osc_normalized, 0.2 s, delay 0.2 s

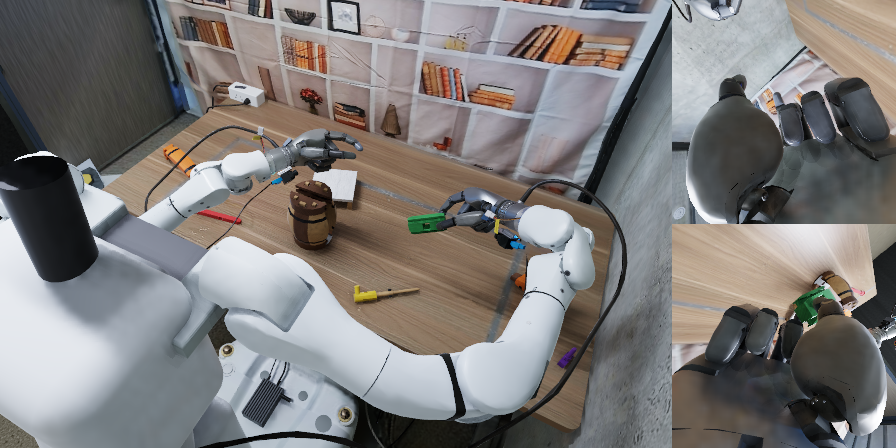R 478 -339 246, -27 57 -78, -96 -13 23, 19, tips -58 -150 230, -58 -181 230, -28 -136 138, -7 -141 132, 7 -152 120. L 534 -92 309, 7 -99 -16, 94 12 -33, 45, tips -69 140 222, -70 197 222, -32 148 126, -15 158 120, 5 162 111. Camera -231 -439 965, 60 31 -73, 46 -89 0

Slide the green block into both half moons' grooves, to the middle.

[0.059, 0.112, 0.059, 0.115, 0.063, -0.053, 1.00, 0.000, 0.000, 0.000, 0.000, 0.000, 0.000, 0.000, 0.000, 0.000, 0.000, 0.000, 0.000, 0.000, 0.000, 0.000, 0.006, -0.042, 0.029, -0.043, 0.038, 0.023, 0.07, 0.000, 0.000, 0.000, 0.000, 0.000, 0.000, 0.000, 0.000, 0.000, 0.000, 0.000, 0.000, 0.000, 0.000, 0.000]
